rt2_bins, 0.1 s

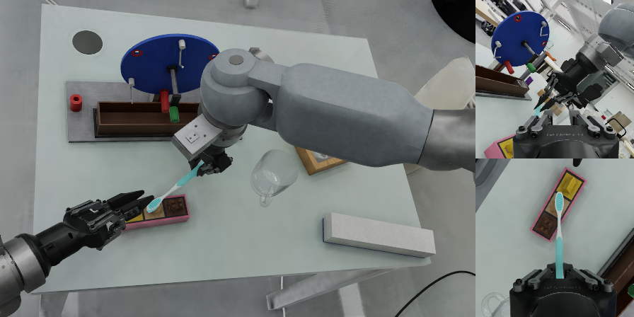R 510 -34 65, 2 -4 -100, 80 61 -1, 12. L 430 81 150, 50 -86 -9, -58 -41 71, 27. Camera 161 195 880, 40 -33 -86, -13 -94 31

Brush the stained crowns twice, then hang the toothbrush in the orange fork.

0 129 123 128 127 128 128 234 128 128 128 128 128 128 186
